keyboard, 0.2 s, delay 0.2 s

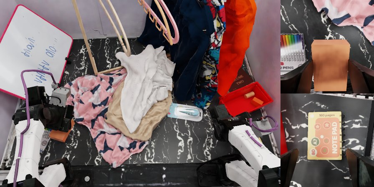R 404 897 324, 80 56 20, 19 8 -98, 87. L -322 850 363, 12 89 44, 97 0 -26, 60. Camera 957, -1 86 51, 100 1 0

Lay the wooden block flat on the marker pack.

R> a1 f10 k1 L> a25 f5 w5 i3 j1 x13
